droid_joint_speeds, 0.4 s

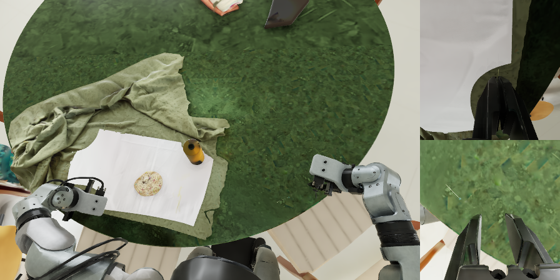R joints -67 -68 50 19 27 17 74, 316 -186 70, 8 49 -87, 98 -20 -2, 26. L joints -85 100 -135 53 -27 -59 -43, 134 434 30, 2 -4 -100, -100 3 -2, 1. Camera 150 10 712, 33 16 -93, 20 -98 -9

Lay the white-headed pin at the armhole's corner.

[0.00, 0.00, 0.00, 0.00, 0.00, 0.00, 0.00, 0.68, -0.04, 0.02, 0.00, -0.08, 0.12, 0.08, 0.07, 1.00]
